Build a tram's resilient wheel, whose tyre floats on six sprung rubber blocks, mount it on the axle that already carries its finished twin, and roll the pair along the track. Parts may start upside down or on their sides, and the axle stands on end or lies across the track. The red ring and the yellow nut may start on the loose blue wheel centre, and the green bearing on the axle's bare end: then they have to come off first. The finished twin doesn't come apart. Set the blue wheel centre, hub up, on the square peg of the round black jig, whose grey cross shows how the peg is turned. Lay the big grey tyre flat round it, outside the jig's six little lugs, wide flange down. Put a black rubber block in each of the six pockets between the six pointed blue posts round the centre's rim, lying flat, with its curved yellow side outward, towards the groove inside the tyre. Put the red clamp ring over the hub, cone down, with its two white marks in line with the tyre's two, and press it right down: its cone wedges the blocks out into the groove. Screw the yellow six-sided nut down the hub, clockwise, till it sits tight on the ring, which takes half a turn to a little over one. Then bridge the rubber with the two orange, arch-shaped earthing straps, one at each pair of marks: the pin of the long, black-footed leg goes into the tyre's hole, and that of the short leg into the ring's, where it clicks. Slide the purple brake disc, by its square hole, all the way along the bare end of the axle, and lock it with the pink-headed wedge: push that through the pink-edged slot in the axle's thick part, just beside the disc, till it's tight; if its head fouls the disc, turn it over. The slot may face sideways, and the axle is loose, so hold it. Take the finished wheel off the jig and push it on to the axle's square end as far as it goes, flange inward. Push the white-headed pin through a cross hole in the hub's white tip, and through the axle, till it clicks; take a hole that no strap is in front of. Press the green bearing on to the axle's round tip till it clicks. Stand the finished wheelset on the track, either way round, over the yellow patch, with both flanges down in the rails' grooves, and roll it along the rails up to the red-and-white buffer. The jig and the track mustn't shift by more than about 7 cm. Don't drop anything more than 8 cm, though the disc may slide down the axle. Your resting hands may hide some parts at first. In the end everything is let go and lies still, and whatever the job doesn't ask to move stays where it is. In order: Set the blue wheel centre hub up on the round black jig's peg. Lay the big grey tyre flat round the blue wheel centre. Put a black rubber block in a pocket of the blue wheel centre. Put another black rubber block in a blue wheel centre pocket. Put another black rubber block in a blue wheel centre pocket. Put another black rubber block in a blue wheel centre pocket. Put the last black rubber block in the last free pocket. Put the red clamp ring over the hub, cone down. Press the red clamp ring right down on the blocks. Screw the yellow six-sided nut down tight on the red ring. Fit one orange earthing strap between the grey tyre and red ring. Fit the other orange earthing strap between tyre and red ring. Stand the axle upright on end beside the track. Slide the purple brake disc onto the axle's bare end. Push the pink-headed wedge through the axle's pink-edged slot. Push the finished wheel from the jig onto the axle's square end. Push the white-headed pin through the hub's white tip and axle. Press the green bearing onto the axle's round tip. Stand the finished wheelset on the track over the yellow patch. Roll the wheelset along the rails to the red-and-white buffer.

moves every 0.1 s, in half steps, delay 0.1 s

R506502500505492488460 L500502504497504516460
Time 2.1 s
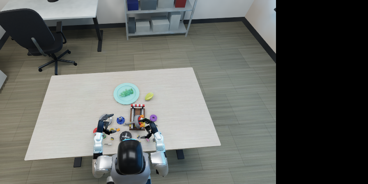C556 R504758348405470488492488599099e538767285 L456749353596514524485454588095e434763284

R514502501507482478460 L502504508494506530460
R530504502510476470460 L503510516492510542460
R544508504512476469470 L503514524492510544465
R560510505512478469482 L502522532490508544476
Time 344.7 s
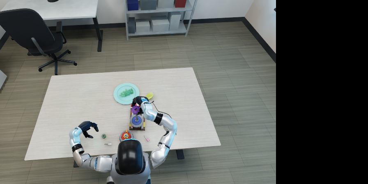C556 R495731373429563469466507594061e545711334 L419766341550579465555502584042e415745295

hold
R502502502502504500490
R504502504504506500490
R504502502
hold
R502514500
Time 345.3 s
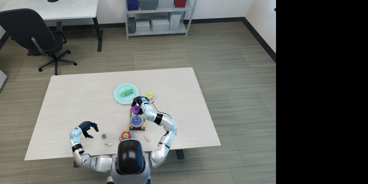C556 R495731374428564472468505594060e545711334 L419766341550579465555502584042e415745295

R502528500
R502536500
R500534500
R498534500
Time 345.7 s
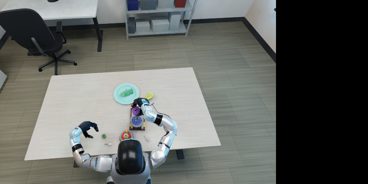C556 R496737373428564472468506595060e546714334 L419766341550579465555502584042e415745295

R498534502
R498534502
R498534500
R498534500
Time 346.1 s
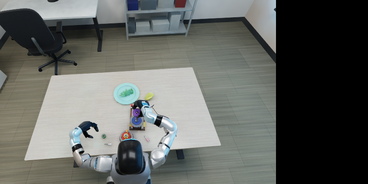C556 R496744374428564472469506595060e547719334 L419766341550579465555502584042e415745295

R496536500
R496534500
R496530500
R498524500
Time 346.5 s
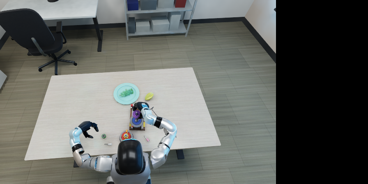C556 R496750374428564472469506595060e547723333 L419766341550579465555502584042e415745295

R500516500
R500514500
R500516500
R500518500
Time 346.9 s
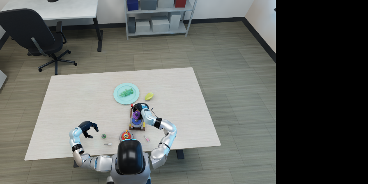C556 R495753373428564472468505595060e547725333 L419766341550579465555502584042e415745295

R498518498
R498516498
R500510500
R500506500
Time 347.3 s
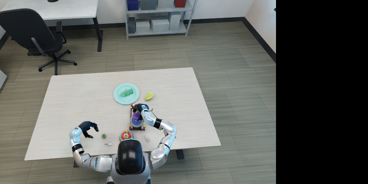C556 R496756373428564473468505595060e547726333 L419766341550579465555502584042e415745295

hold
hold
hold
hold
hold
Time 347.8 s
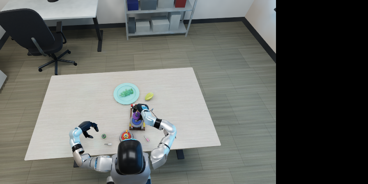C556 R496756374428564472468505595060e547726333 L419766341550579465555502584042e415745295

hold
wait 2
R498500498498496500490
R498502498498492500490
R498502498498492500490
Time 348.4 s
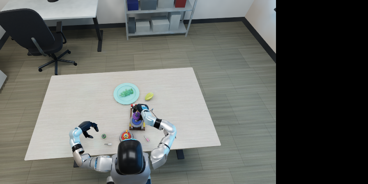C556 R495756373429564471467506594060e547726333 L419766341550579465555502584042e415745295

hold
R502506502
R502516502
R502524502
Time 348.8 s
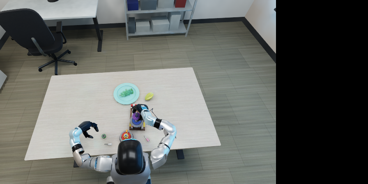C556 R495758373430564469464506593060e547727333 L419766341550579465555502584042e415745295

R500526500
R498526500
R500526500
R500524502
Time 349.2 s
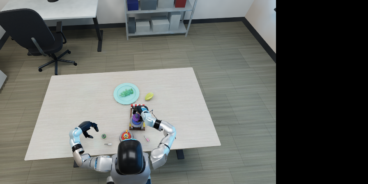C556 R495763373430564469464506593060e547729332 L419766341550579465555502584042e415745295

R500520502
R500516502
R500516500
R500516500
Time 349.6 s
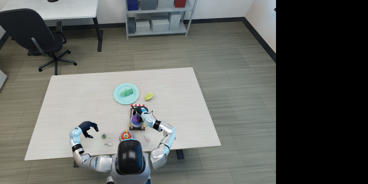C556 R495766373430564469464506593060e547732332 L419766341550579465555502584042e415745295

R500516500
R500510500
R500506500
hold
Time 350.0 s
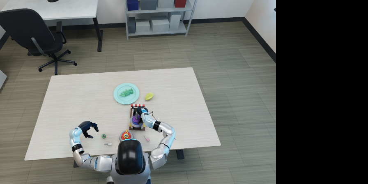C556 R495769373430564469464506593060e546733332 L419766341550579465555502584042e415745295

hold
hold
hold
R500500500500512500490
R500500500500522500490
